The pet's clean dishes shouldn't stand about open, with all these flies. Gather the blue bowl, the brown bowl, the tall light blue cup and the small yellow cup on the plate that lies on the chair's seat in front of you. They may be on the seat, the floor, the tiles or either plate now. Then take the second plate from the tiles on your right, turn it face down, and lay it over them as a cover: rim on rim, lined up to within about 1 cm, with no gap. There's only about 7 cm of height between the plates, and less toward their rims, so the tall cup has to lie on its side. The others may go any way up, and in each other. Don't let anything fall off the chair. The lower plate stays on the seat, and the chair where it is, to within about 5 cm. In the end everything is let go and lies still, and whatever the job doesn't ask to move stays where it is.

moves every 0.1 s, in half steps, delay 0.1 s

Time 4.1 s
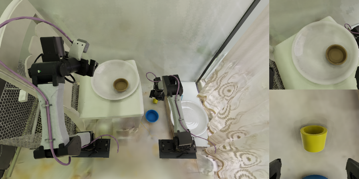C560 R552797399502599510596501474072 L448632363526565571594500466090

R499580492498500500500
R498570496
R499556508
R498542516
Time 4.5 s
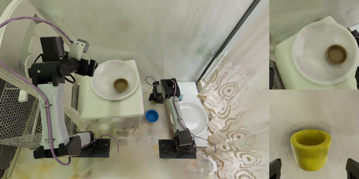C560 R552810397502600508596500473072 L448632363526565571594500466090

R498538518
R501526510
R502514500
R503504494500500500462
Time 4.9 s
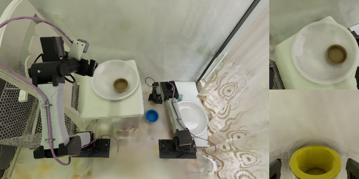C560 R552816400502599510596501473072 L448632363526565571594500466090

R502502498500500500462
R502500498500500500480
R502500498500500500489
R502502498500500500489
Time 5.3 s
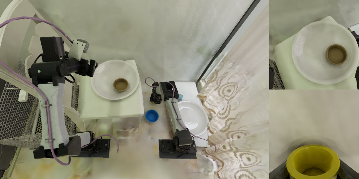C560 R552816399502599510596501473045 L448632363526565571594500466090

R502502498500500500489
R502476500
R500452502502498500490
R497422506506496501490
R491392527514494501490
R479382544526490503490
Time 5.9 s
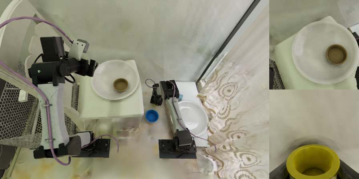C560 R553813393503600505596499473046 L448632363526565571594500466090

R471386547534484506490
R461416506528478505490
R457444465522474504490
R453464427512472503490
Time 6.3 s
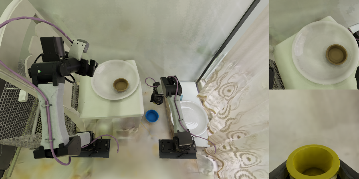C560 R551801390501599513598502479046 L448632363526565571594500466090

R453470411510472503490
R456470421508474503490
R458468437510476503490
R466470464510482505490
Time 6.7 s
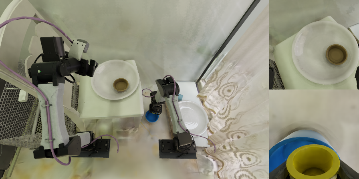C560 R546800367502600507600499492046 L448632363526565571594500466090

R472472477508486505490
R479474504510490505490
R482476520510494505490
R483478532512494505490
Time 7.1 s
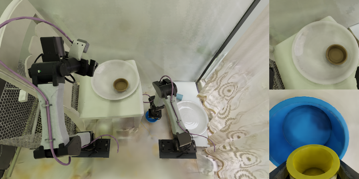C560 R545799358502600506600498498046 L448632363526565571594500466090

R483478532510496505490
R483478530510496505490
R483478528508496505490
R486482523508496505490
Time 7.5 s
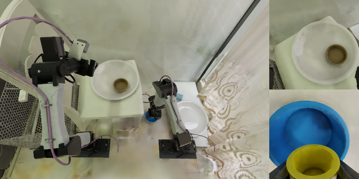C560 R544798359501600508600499498046 L448632363526565571594500466090

R491490513
R496498502
R498502496
R499502494
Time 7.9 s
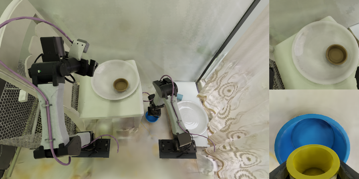C560 R543796362500599512600500500046 L448632363526565571594500466090

R500502496
R500502496
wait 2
R496520500
R492538499502500500490
R492564497
R499584486
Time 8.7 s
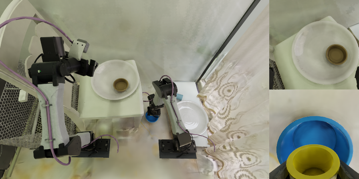C560 R541798363499599513600501501046 L448632363526565571594500466090

R506582481494502497490
R508570483494504497490
R505554490
R505548492
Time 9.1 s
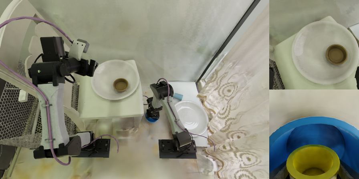C560 R541809362499599512600501502046 L448632363526565571594500466090

R507536487
R508526485
R508518485496504500514
R507518487496504500512
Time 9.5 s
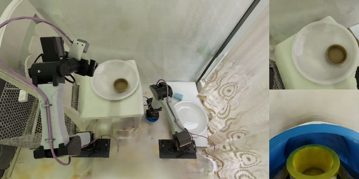C560 R541812362499599512600501502047 L448632363526565571594500466090

R507516487496504498509
R507518487
R508514485
R505510488
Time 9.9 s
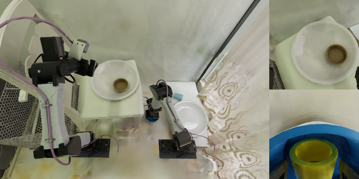C560 R541813362499599511600501501056 L448632363526565571594500466090

R503504494
hold
R498474502502498502500
R496448504504494502500
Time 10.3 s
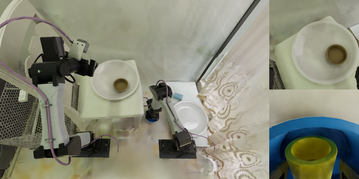C560 R542814361499599511600501500056 L448632363526565571594500466090

R480410538523482510500
R461376586546470519500
R465376603564458527492
R477386600573448532492
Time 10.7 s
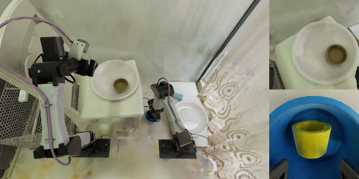C560 R541804360496599515600503507055 L448632363526565571594500466090

R506416557569440529487
R525438527568436527491
R536462502560438526485
R545484479554442526490
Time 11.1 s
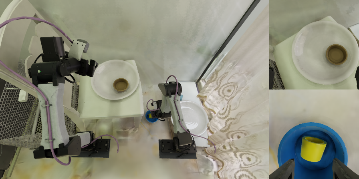C560 R545795362476590536595513530039 L448632363526565571594500466090

R548492481546456523488
R548492485542466519492
R538486504537476514492
R532486517533484510500
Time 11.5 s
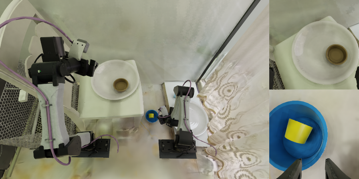C560 R557798356462581545589519542025 L448632363526565571594500466090

R514484522526488505500
R500484516520488502500
R491484507514490501500
R493486507510490501500
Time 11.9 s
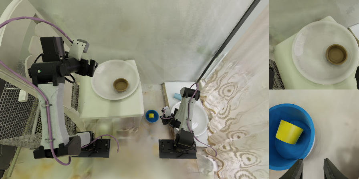C560 R561797358459576551587517545022 L448632363526565571594500466090

R493488505508492503500
R494488503508494503500
R496490504506494503500
R498492504
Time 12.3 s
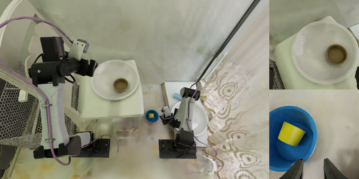C560 R560796358457574552586516548022 L448632363526565571594500466090

R498496502
hold
hold
hold
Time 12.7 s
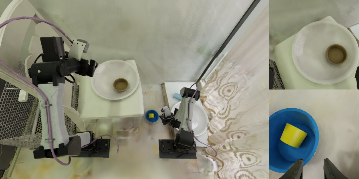C560 R559796358456573552585516550022 L448632363526565571594500466090

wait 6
R497518514498506500500
R493540525494510499500
R486556537496508500500
R477568528492506499500
R473566511490506499500
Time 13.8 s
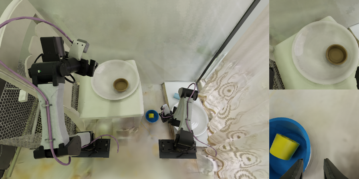C560 R558799365456572554586515550022 L448632363526565571594500466090

R475562507490506499500
R479552508494504497500
R481546512496502498500
R488534503
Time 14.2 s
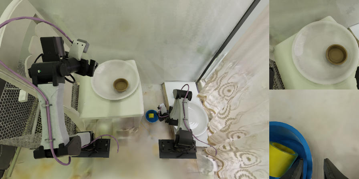C560 R554806369455572554585515550022 L448632363526565571594500466090

R495528493494502497500
R500522484494504497478
R500522484494504497478
R500522484494504497491
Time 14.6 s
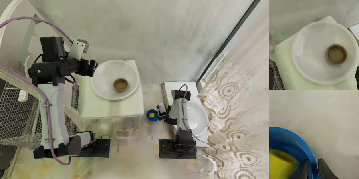C560 R553807371455571554585515551010 L448632363526565571594500466090

R500522484494504497491
R500522482492502495491
R500502480492502495491
R500480482492502495491
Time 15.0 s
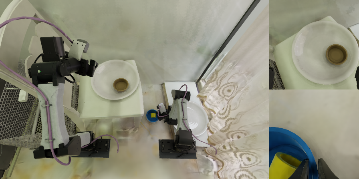C560 R553807371455571554585515551010 L448632363526565571594500466090

R500466484492502497491
R500454496
R501454526506500499491
R502462540512500499491
